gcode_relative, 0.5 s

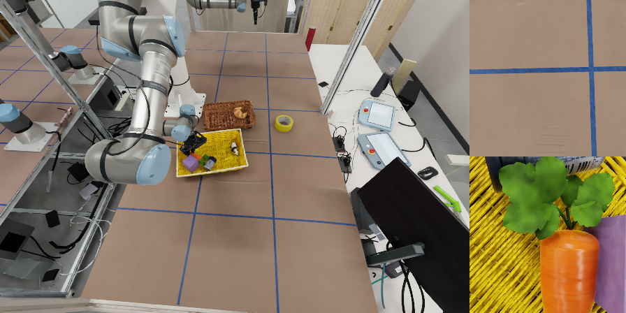R 113 -459 28, -11 -16 -98, -57 -80 20, 30. L 489 865 227, 9 6 -99, -2 -100 -7, 87. Camera 419 -1138 999, -4 57 -82, 100 6 0

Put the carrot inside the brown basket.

T1 G91 G1 X0.8 Y1.6 Z65.8 A0.0 B0.0 C0.0 S0.4
